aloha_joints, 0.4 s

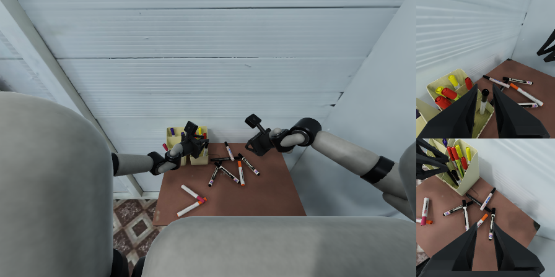R joints -16 54 -32 -128 47 53 3, 496 -112 179, 49 39 -78, 65 -76 4, 30. L joints -43 42 -82 -78 58 -31 -5, 548 77 160, 68 -69 -25, -71 -70 2, 28. Torso joints 703. Base. Camera 63 58 665, 70 0 -72, 0 -100 0
[-0.759, 0.729, -1.433, -1.355, 1.006, -0.536, -0.094, 0.31, -0.277, 0.947, -0.552, -2.238, 0.815, 0.920, 0.060, 0.34, 0.703, 0.000, 0.000, 0.000]

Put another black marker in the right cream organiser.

[-0.935, 0.904, -1.536, -1.563, 1.107, -0.349, -0.050, 0.34, -0.340, 0.697, -0.679, -2.123, 0.681, 1.132, 0.137, 0.35, 0.703, 0.000, 0.000, 0.000]
